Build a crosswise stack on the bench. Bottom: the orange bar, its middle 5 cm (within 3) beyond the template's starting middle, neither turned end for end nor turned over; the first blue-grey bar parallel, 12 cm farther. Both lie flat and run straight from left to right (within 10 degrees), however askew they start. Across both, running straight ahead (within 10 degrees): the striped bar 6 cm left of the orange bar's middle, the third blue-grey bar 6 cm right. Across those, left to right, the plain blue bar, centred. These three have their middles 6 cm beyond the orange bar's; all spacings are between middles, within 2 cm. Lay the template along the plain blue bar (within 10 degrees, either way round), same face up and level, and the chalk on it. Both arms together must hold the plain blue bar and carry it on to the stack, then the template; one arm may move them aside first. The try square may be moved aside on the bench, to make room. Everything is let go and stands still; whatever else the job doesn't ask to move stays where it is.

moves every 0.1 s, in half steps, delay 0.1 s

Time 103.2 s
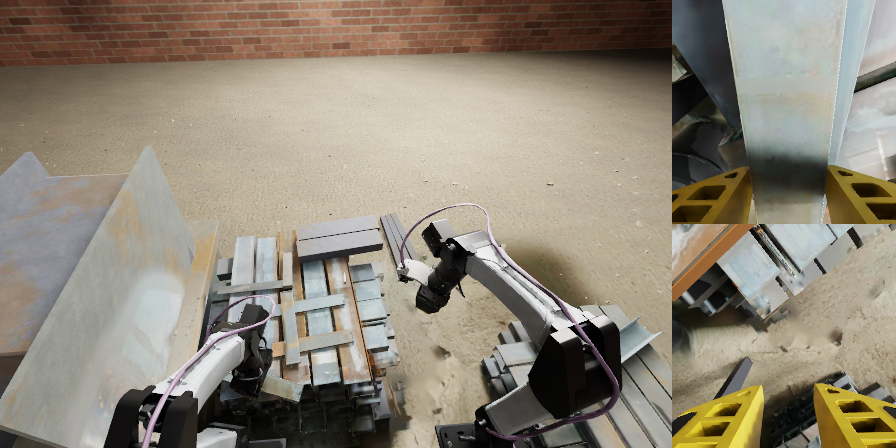C545 R554676353481598509548501588029 L449709316500600498525502597039

L520440524504516501490
L533458532502526500490
L549480543498540502490
L556490553498546502490
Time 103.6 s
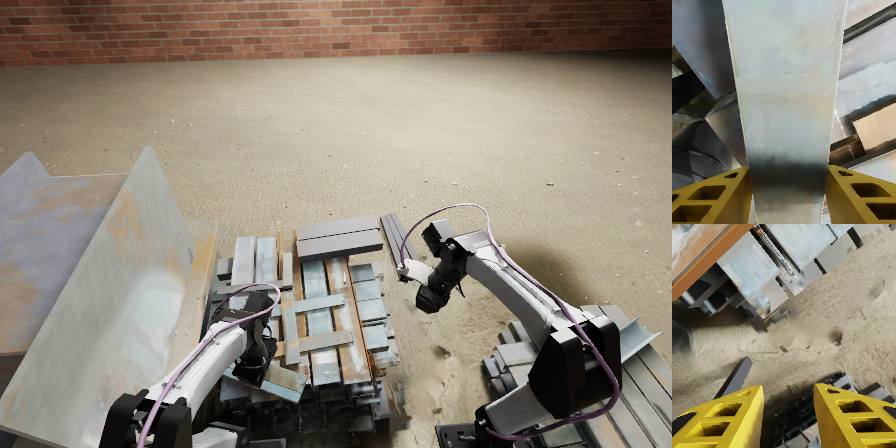C545 R554676353481598509548501588029 L453702321501600500532500595039

L539492544500534500490
L542490548504536499490
L549490556504542499490
L542492548504534499490
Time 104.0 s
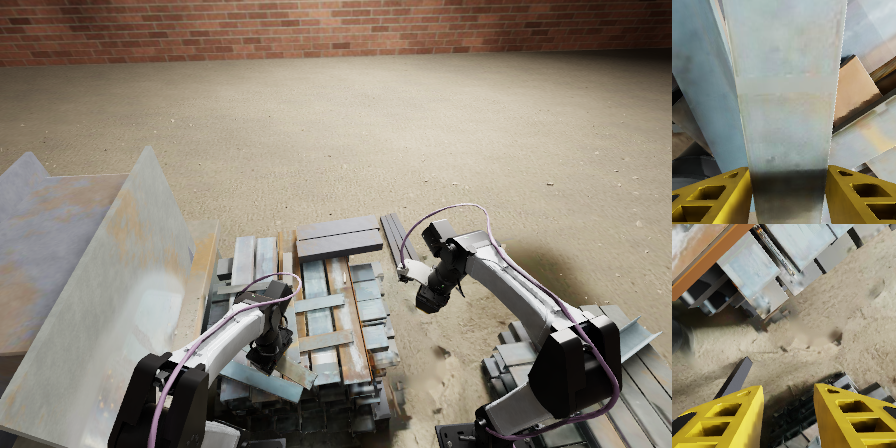C545 R554676353481598509548501588029 L462701328500600497552503585039

L545492553504538499490
L547492555504542499490
L540492548504536499490
L546492551504540499490
